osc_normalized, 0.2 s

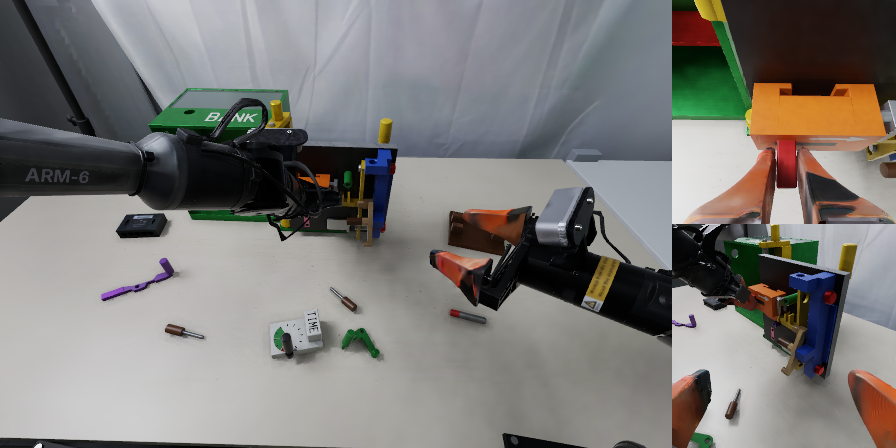R 257 -176 192, 67 70 -24, 72 -70 -3, 99. L 386 58 146, 70 -4 -71, -5 -100 0, 12. Camera -14 -12 481, 72 0 -70, 0 -100 0

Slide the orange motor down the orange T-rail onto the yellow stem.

[0.000, 0.000, 0.000, 0.000, 0.000, 0.000, -1.00, 0.005, 0.006, -0.009, -0.014, 0.000, 0.002, 1.00]
